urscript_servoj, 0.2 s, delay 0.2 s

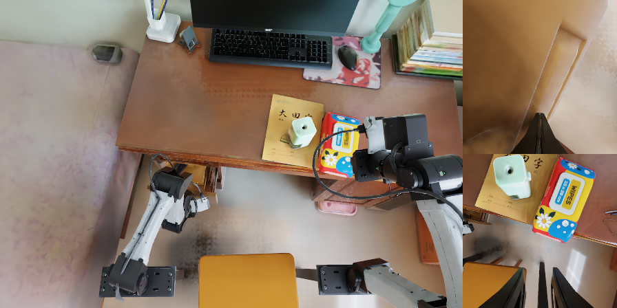R joints 9 73 82 -74 0 1, 275 -266 247, 42 7 -91, 14 -99 -1, 26. L joints -17 192 69 67 -5 62, 317 226 -377, 55 -9 -83, -82 -24 -52, 0. Camera 42 46 921, 35 -1 -94, -1 -100 0
servoj([0.1606, 1.2778, 1.4317, -1.2885, 0.0010, 0.0195]) # right
rq_move(189) # right
servoj([-0.2995, 3.3522, 1.2004, 1.1710, -0.0822, 1.0829]) # left
rq_move(255) # left

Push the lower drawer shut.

rq_move(190) # right
servoj([-0.2678, 3.4034, 1.4324, 1.2107, -0.1005, 1.1266]) # left
